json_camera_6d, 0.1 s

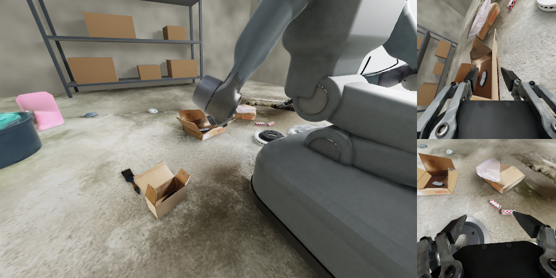R 534 -240 1164, -50 26 83, 75 -35 56, 101. L 94 -123 1055, 13 -3 99, 49 87 -3, 50. Camera 569, 0 -88 -48
{"right": {"position": [0.534, -0.240, 1.164], "rotation": [-0.432, -0.902, 0.015, 0.748, -0.349, 0.564], "gripper": 0.101}, "left": {"position": [0.094, -0.123, 1.055], "rotation": [0.864, -0.487, -0.128, 0.487, 0.873, -0.033], "gripper": 0.050}}

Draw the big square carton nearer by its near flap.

{"right": {"position": [0.534, -0.240, 1.164], "rotation": [-0.432, -0.902, 0.015, 0.748, -0.349, 0.564], "gripper": 0.101}, "left": {"position": [0.101, -0.107, 1.069], "rotation": [0.880, -0.452, -0.144, 0.450, 0.892, -0.044], "gripper": 0.050}}
